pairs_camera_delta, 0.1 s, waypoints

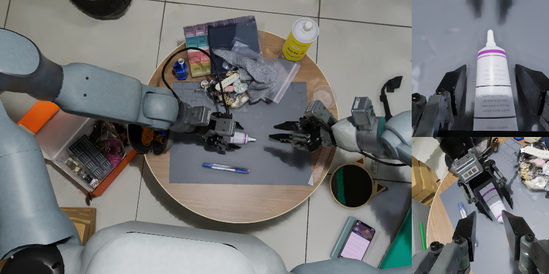R 170 -13 910, -75 -3 66, 46 -74 50, 29. L 96 2 1065, 70 22 68, -16 97 -16, 53. Camera 1064, 0 -17 -99

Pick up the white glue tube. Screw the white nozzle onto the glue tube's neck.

R: position x=+1 y=+0 z=+0 rotation rx=+0.1 ry=-0.1 rz=-0.2 grip=-1 | L: position x=-5 y=-3 z=-14 rotation rx=+0.2 ry=+0.4 rz=+0.1
